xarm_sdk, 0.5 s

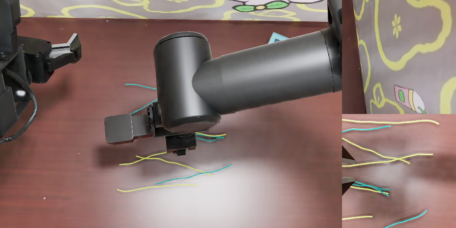R 303 -13 57, 0 0 -100, 99 14 0, 18. L 462 223 218, 81 -12 -58, -15 -99 0, 107. Camera 135 3 842, 27 0 -96, 2 -100 1
right.set_servo_cartesian([303.3, -13.1, 56.7, 179.8, 0.0, 98.2])
right.set_gripper_position(145)
left.set_servo_cartesian([462.2, 223.2, 218.3, -179.9, -54.6, -8.6])
left.set_gripper_position(850)

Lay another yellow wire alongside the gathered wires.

right.set_servo_cartesian([291.3, -1.7, 21.4, 179.6, -0.1, 105.4])
right.set_gripper_position(141)
